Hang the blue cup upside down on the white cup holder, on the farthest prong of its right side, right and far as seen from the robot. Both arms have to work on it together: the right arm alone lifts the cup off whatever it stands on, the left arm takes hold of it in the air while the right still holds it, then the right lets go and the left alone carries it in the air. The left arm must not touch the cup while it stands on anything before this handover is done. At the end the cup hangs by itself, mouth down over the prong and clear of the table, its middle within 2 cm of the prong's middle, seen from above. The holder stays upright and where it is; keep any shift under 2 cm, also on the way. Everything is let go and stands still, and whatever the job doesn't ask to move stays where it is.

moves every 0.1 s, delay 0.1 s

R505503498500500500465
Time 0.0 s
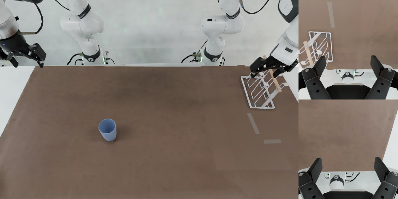C554 R390631383494599512400495495088e401587490 L617645388499599516400499497089e612588496

R510507495500500500465
R521514489499499499466
R532521484498499498484
R530520486
R534522486
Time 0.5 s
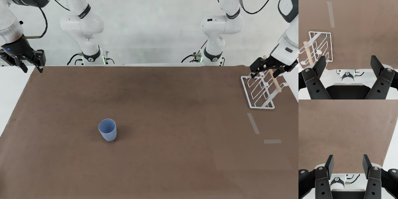C554 R394634380494599511400494493053e401588489 L617645388499599516400499497089e612588496

R536523486498500497500
R541525484498500496500
R533520489498500497500
R533521489498500497500
R534523487498500496500
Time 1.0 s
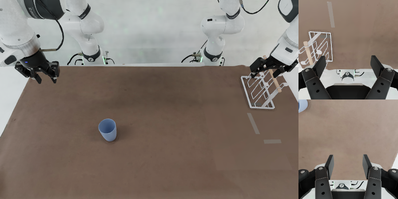C554 R405643375495599510400496491053e403589486 L617645388499599516400499497089e612588496

R539526485498500496500
R532521489498500496500
R533523488498500497500
R534524488498500496500
R538527486498500496500
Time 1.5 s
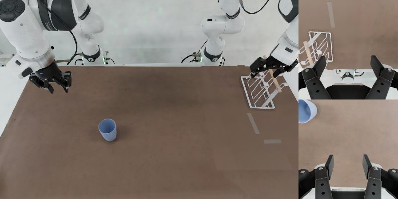C554 R415651369497600508401498490053e405590482 L617645388499599516400499497089e612588496

R531521490498501496500
R532523489498501496500
R533525488498501496500
R537529487498500496500
R531523490499500497500
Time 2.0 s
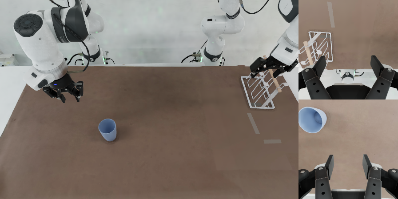C554 R426660364499600505401500489053e406591479 L617645388499599516400499497089e612588496

R531526490499500497500
R531528489498500496500
R534531487498500496500
R528525491499501496500
R527527492499501496500
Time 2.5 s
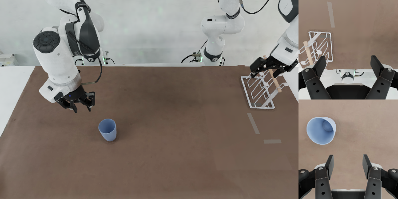C554 R435670360501600504401501487053e408594474 L617645388499599516400499497089e612588496

R525527492499501496500
R524527493498501496500
R521523495499501497500
R518521497499501497500
R515518499499501497500
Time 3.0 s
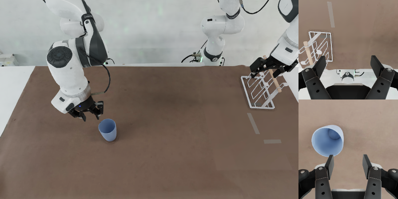C554 R442680356503600502401503486053e410596470 L617645388499599516400499497089e612588496

R512515500499501497500
R511513501499501497500
R511511501499501497500
R510509502499501497500
R510508502499501497500
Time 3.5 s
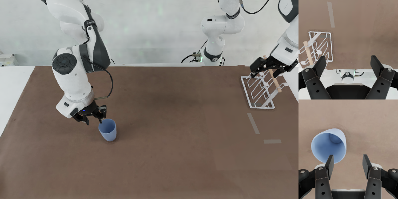C554 R444686355504600501401504485053e411597468 L617645388499599516400499497089e612588496

R509509502
R509509502
R508507503
R508505503
R508502503
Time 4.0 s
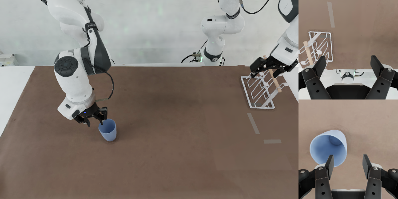C554 R444689355504600501401504485053e411597468 L617645388499599516400499497089e612588496

R508501502
R508500502
R507500502
R504500502
R502500502
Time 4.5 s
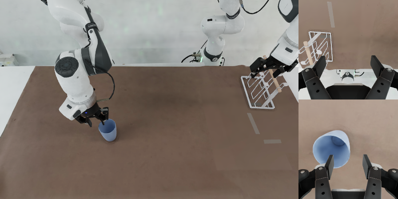C554 R446689355506600501401506486053e411597468 L617645388499599516400499497089e612588496

R500499502
R499499502
R499498501
R499498501
R499498501
R499498501
R499498501
R499498501
R499499502
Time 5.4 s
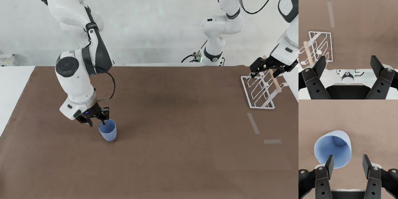C554 R447689355506600501401506486053e411597468 L617645388499599516400499497089e612588496

hold
hold
hold
hold
hold
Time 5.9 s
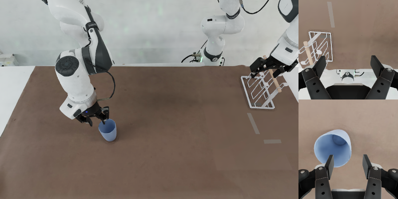C554 R446689356506600501401506486053e411597469 L617645388499599516400499497089e612588496

hold
R500504499
R500508499
R500517499
R500526498
R500532498
R500534497
R500532495
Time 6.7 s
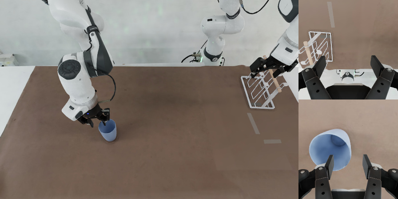C554 R446695357506600501401506486053e411597468 L617645388499599516400499497089e612588496

R500528494
R500522493 L498500500501499501500
R500516492 L495500501502497503500
R500511492 L491499501505493506500
R500507492 L487498501507490509500
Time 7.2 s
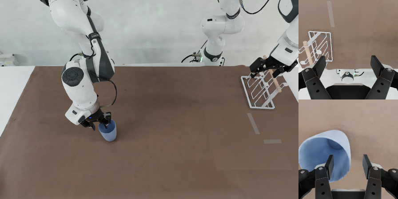C554 R446702358506600501401506486053e411598467 L616645388498599517400498496089e612588495

R500506492500499500460 L485497500510486512500
R500506492500499500460 L484496498512483514500
R501499493500499500460 L483496497513482515500
R501492493500499500466 L482496496514481516500
R507477495500499498483 L483496496514482515500
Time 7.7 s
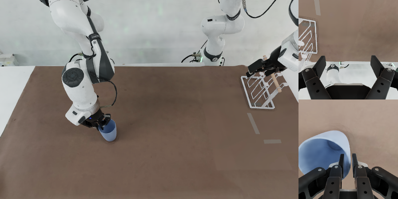C554 R446703358506600501401506486014e411598467 L610645390479594527404485478089e613590489

R512464497501499496489 L483495496513482514500
R513464500502499496494 L487495496510486511500
R520459506503499491494 L488494497509488510500
R527458510503498487494 L488494499509488510500
R530458512503497484494 L488493499509488510500
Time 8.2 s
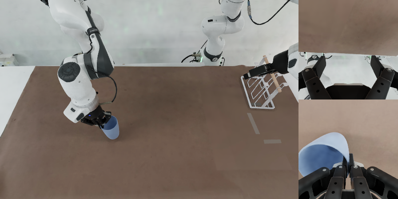C554 R450695356511599500401511488006e411598467 L605645390460585533412475459089e615593482

R532459514503497483494 L487494499510487511500
R534460515504497481494 L487494499510486512500
R533465515504497482494 L488495499510487511500
R535467515503497482494 L488496500510487511500
R538468515503496481494 L487497502511486511500
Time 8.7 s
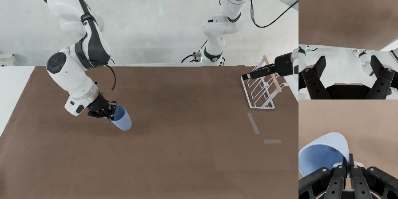C554 R463682360535594503407535490006e410595471 L600644389443574535425469442089e617594480

R537470515503496482494 L487497503510487511500
R538471517503496482494 L486497503510486512500
R539472517503497481494 L486496504510486512500
R538473517502497482494 L487496504510486511500
R539475519502497482494 L486496504510486511500
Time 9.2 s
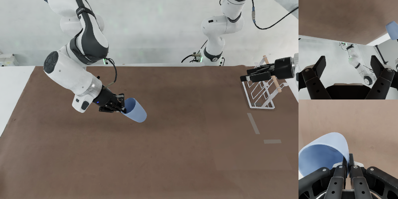C554 R478673363556582506418557491006e410595472 L595643389428561533439468428089e619595479

R540476521502496481494 L485496504510485512500
R537477521502496482494 L486495504509486511500
R538478521502497482494 L486495504509485511500
R539478521502497481494 L485494504510484511500
R538479520501497482494 L486493505509484511500
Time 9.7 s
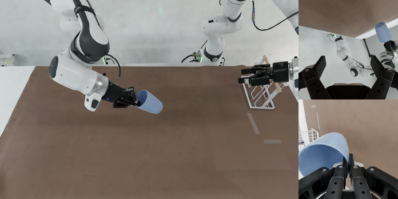C554 R492666367572569509432573493006e410595473 L591643388418548530452470418089e620595480

R539480519501498482494 L485494505509484511500
R540480519501498481494 L485494505510484511500
R539482517500498482494 L486494505509485510500
R540483516500499481494 L486494505510484511500
R542484514500499481494 L486494505510484511500
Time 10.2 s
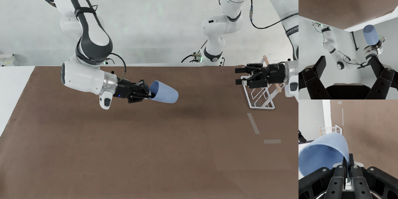C554 R509659373587547512453588496006e411595473 L585643388407532520471475408089e619593484

R541486512500499482494 L487494505510484511500
R544487511500499481494 L487494505510484511500
R546488510500499480494 L487493504510484511500
R545489509500499481494 L488493504509484510500
R546490509500499481494 L487494504510485510500
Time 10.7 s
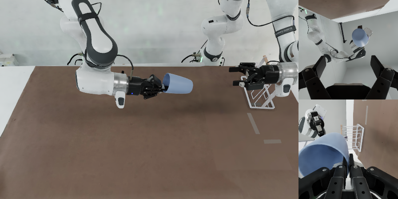C554 R522654378595527513473596498006e412595472 L581642387402518510487483402089e618591488

R544490508500499482494 L487494504509485509500
R541490507500499484494 L487494504509487509500
R531491504499499488494 L489495505507490506500
R527490501499499489494 L489495505506491505500
R524488499498500490494 L490494503505492504500
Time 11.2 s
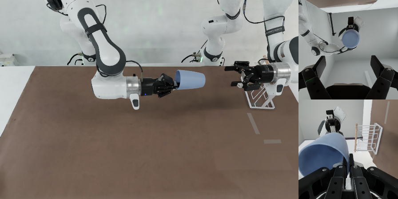C554 R537653383599507514492600502006e415599467 L578642387400506496503493400089e617589494

R523487498498500490494 L490494502504492504500
R522488499498499491494 L491494502504493503500
R521489498498499492494 L491495503504494503500
R518490497498499493494 L492494503503495502500
R517490497498499493494 L492494502503495502500
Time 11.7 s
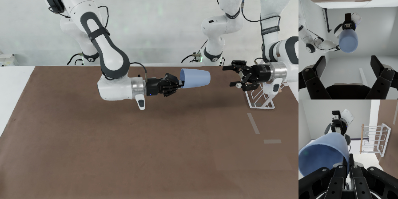C554 R542652384599500513499600503006e416600465 L577642387400502491509497400089e617588496

R517490497498499493494 L492494502503495502500
R517490498498499493494 L491494502503495502500
R516490498498499494494 L492495502503495501500
R513490497498499495494 L493495502502496501500
R511490497498499496494 L494494503502496501500
